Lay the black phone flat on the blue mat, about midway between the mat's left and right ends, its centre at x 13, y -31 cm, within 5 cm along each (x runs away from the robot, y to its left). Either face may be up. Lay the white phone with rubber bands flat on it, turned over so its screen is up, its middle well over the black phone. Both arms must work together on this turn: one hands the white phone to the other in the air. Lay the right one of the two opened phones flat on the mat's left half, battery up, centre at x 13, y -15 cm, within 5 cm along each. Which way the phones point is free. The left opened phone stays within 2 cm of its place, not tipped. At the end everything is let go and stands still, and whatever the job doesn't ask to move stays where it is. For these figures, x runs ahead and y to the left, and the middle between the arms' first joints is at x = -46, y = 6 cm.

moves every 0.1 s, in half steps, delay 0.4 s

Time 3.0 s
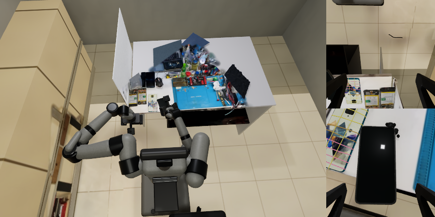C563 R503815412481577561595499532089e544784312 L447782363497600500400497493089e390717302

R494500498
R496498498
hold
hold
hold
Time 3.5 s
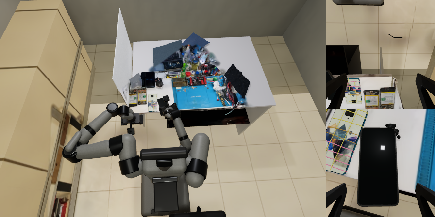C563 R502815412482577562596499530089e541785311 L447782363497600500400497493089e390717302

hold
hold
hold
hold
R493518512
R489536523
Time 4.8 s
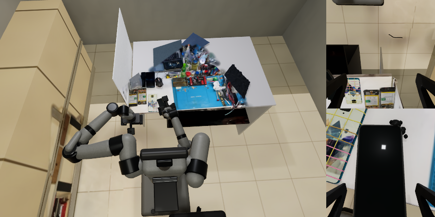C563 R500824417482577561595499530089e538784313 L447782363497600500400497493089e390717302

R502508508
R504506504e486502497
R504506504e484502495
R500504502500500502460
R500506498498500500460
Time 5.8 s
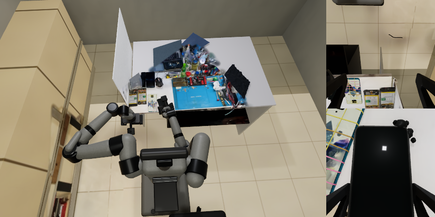C563 R498831421481577561595500531078e532783315 L447782363497600500400497493089e390717302

R502446492
R498440494
R490460496
R494482500
R496494500
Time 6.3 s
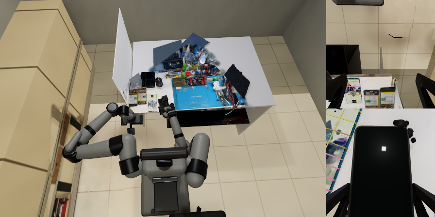C563 R500828420482578560596500530078e533784314 L447782363497600500400497493089e390717302

R494494500
R494494500
R494494500
R496494500
R498494502
R500496502
hold
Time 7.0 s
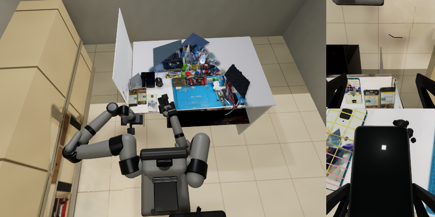C563 R499822419481577561595500530078e533784314 L447782363497600500400497493089e390717302

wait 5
R512500503500502500490
R522498507
R532500508500504500490
R540502510 Le502478502
R526504505 Le504474502
R524502505498504500490 L496494506
R528500507 L496496506
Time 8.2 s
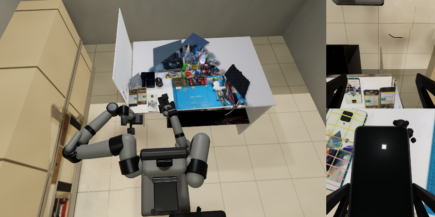C563 R501821420481577562596500530078e534784314 L447782363497600500400497493089e390717302

R534500510500504502490 L500504498
R534498510500504502490 L500504498
R532502506 Le504476502
R530502505500504500490 Le504474502
R530500507 L500492506
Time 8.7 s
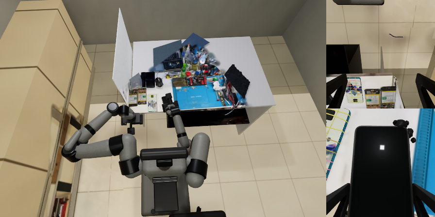C563 R507821421483577562596499527078e536784314 L447781364497600501400497494089e391714302

R536502508500504500490 L500496504
R536502508 L502504494
R530500507500504500490 L500504496
R530498507
R532500508500504502490 Le504480502
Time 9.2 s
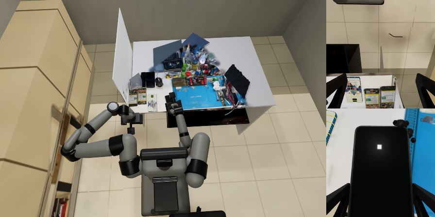C563 R514821423485577562597499524078e538784315 L447781364497600501400497493089e391712303

R536498510 Le506478502
R536500508498504500490 L500494504
R530500507 L502496504
R530502507500504500490 L502504496
R532506506 L500504496
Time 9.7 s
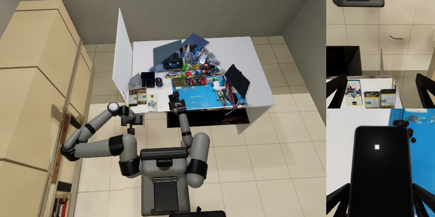C563 R521821425486577562598500522078e541783315 L447782362498600499400498493089e391710303

R536508504498504500490 L502502496
R536506506498504500490
R530504507 Le504484502
R530506505498504502490 Le506482502
R534506506 L498496506
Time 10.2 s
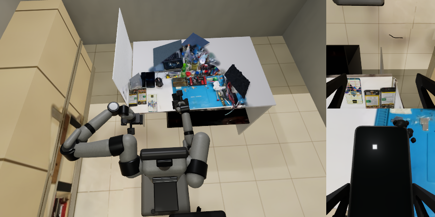C563 R528820426488577563598499519078e543783316 L447781363498600500400498493089e392709303

R536506508500504500490 L500496506
R536504508500504500490 L500502496
R530504507 L500504496
R532504508500504500490
R534504508
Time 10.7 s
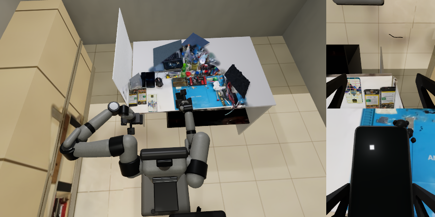C563 R535819428490577563599500517078e545782317 L447781363497600501400497493089e392707303

R536504508500504500490
R536502508498506500490 Le506486500
R530502507 Le506484500
R530502507 L498494504
R534506506500504502490 L500496504
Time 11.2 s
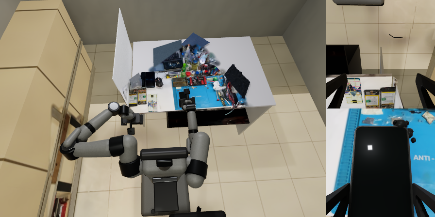C563 R541820430491577563599499514078e547781318 L447781363497600500400497493089e393707303

R540506506 L500502496
R536504508500504500490
R530502507
R532500508500504500490
R534502508
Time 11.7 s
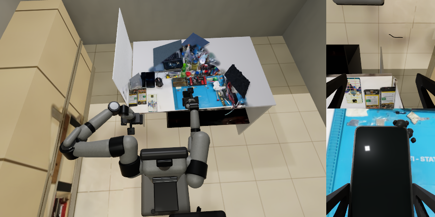C563 R548819431493577564599500511078e549780320 L447781363497600501400497493089e393705303

R536504508500504502490
R536502508 Le506488502
R532502508500504500490 Le506486502
R534502508 L505500514504500500500
R534502508500504500490 L511508523506500500500
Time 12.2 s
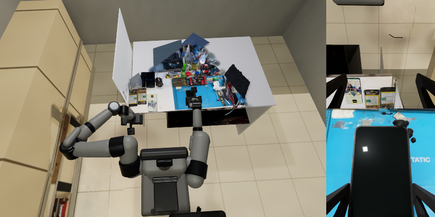C563 R555819433495577563600499509078e551779321 L447781363498600500400498493089e393705303

R538500508 L513518521
R538500508500504500490 L511518519502502500500
R534500508 L507514518504502500500
R534502508 L507516518504500500500
R534502508 L509518518504500500500
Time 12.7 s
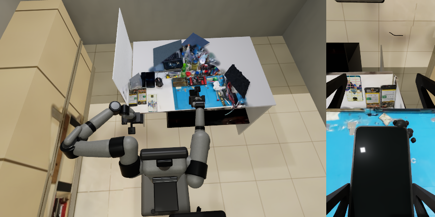C563 R561819435497577563600499506078e553777323 L448782366498600502400498493089e394705305

R538502508 L513518521504500500500
R538502508 L513518521504500500500
R534500508 L509516518
R534504506 L509516516504502500500
R534506508 L509516520
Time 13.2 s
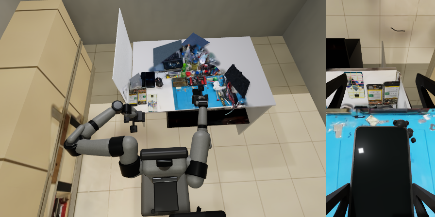C563 R568819436497577563600499505078e556775325 L450786371497600506400498494089e395710308

R538510506 L513518521504500500500
R538508506 L513518521
R534506506 L511516517504502500500
R526512505 L509518518
R520518505 L513518519504502500500
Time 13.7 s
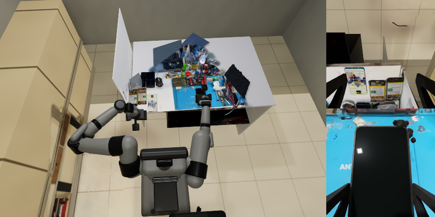C563 R575820438497577563600499505078e558773327 L452789377498599511400498494089e396715312

R520522501 L515518521
R522522501 L515518521504502500500
R520516503 L511516517
R514514501 L511516515504502500500
R510512500 L511516519
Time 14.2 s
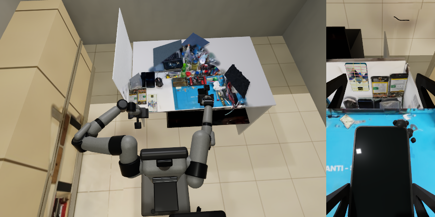C563 R580823439497577563600499505078e560771329 L455792382498599515400498494089e397720315

R510514500 L515518521504500500500
R510516498 L515518521506502500500
R510512498 L513516517
R508508498 L511518517502502500500
R508504500 L513518519504502500500
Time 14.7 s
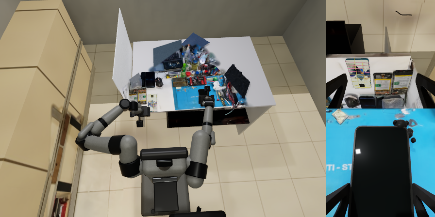C563 R581827440497577563600500505078e560770330 L457795388497598519400498494089e399725318

R508504500 L517518519
R508506498 L517518519504502500500
R508506498 L513514519
R508506498 L515516515504504500500
R508504498 L515518519
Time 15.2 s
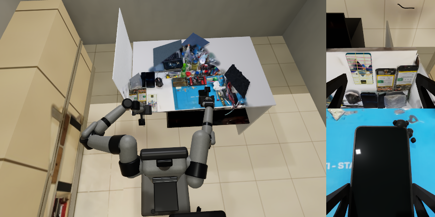C563 R582829440497577563600500505078e560770330 L459799393497597523400499494089e402729321

R508504498 L517518519504502500500
R508504498 L517518521504504500500
R508504498 L515516515504504500500
R506502500500502500514 L513516517
R502502500500502500513 L517516517504504500500
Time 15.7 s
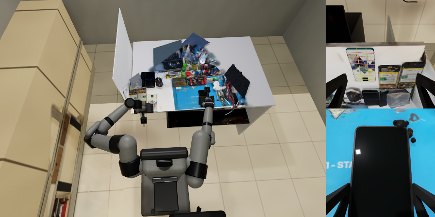C563 R582830440497577563600500505078e560770330 L462802399497596527400499494089e405734324

R502502500500502500512 L517518521504504500500
R500504496 L519518519504504500500
R500506496 L515516515
R500496494 L517514513504504500500
R500484492 L517516517504504500500
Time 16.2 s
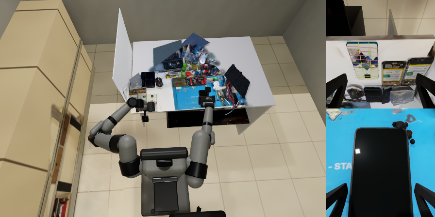C563 R583829440497577564600500504087e560770330 L464805405497595532400499494089e408738326

R500476492 L517520519504504500500
R500480490 L517518521504504500500
R503488488 L517514515
R501488486 L515514515504504500500
R501488482 L515514515504504502500
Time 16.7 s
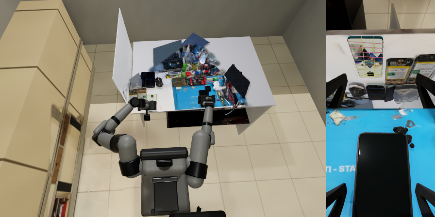C563 R582826441498576565600499504089e560770330 L467808410498593535400500494089e412741329

R501488482 L515516515504504502500
R501490482 L517514513
R501492484 L517512511502504500500
R501492484 L514510511
R501494486 L512508509502504500500
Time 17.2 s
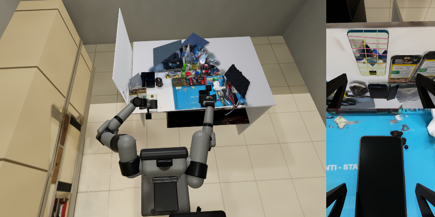C563 R583821438499576565600498504089e561772327 L469812415498592539400500495089e416744331

R499496488 L512506509
R499498488 L512508507502504502500
R499498486 L512508507
R499498486 L512508505502504502500
R499498488 L510508504
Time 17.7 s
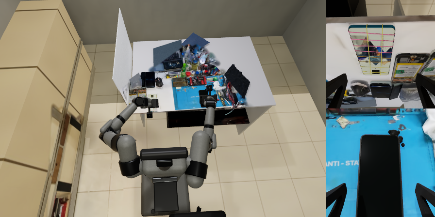C563 R583818436499576565600498504089e562773325 L470814418498591541400500495089e419746332

R498498490 L512506505
R498498490 L510508504502504502500
R499498488 L512506505
R499498488 L510506504
R499498488 L512508505502504500500
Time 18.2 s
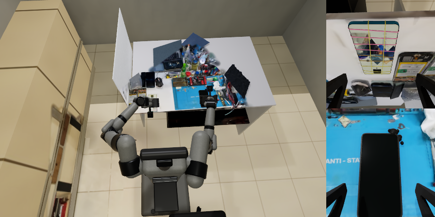C563 R583817434499576565600498504089e563774323 L471815420498591542400500495089e421747333

R498498490 L512506505
R498498490 L510506504
R498498490 L510506504
R498498490 L510504506502502502500
R496502492 L510502502
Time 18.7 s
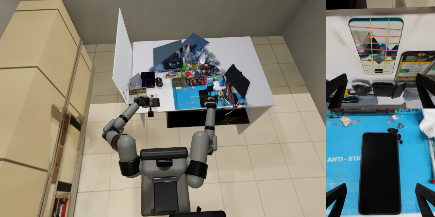C563 R583815433499576565600498504089e563774322 L472816422498590544400500496089e422748334

R496504492 L508502500
R498504494 L506502498
R498504494 L506502498
R498504496 L506502498
R498504496 L506502498
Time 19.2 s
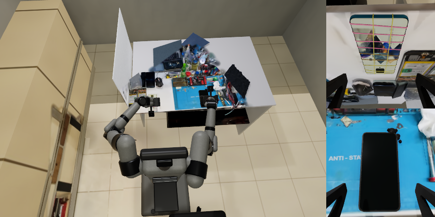C563 R583814432499576565600498504089e564775321 L473817424498589545400501495089e424748335

R498502496 L504500498
R498502496 L504500498
hold
hold
hold
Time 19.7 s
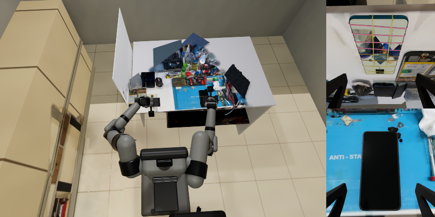C563 R583814431498577564600499504089e564775321 L473817424498589545400500495089e424748335

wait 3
L500512502
L502522506
L504530508
L506528508
L506530504
